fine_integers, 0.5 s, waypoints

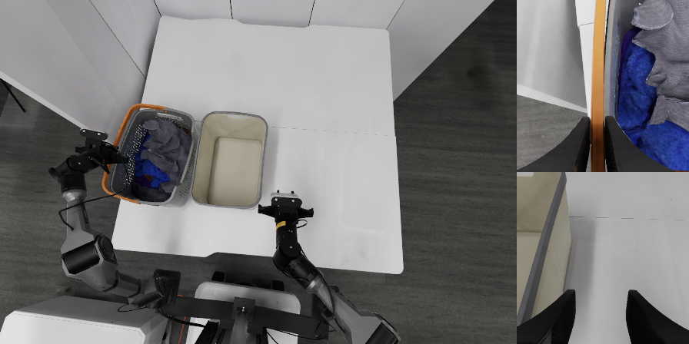R 347 -109 271, 78 0 -63, 0 -100 1, 37. L 474 517 210, 57 5 -82, -12 -98 -15, 10. Camera 210 -37 1071, 25 2 -97, 8 -100 0
34718,-10915,27092,28326,101,13476,3729,47428,51735,21029,-28933,2437,-8908,987

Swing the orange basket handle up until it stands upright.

34718,-10913,27104,28329,98,13480,3826,47308,49402,25834,-24779,3827,-8102,548
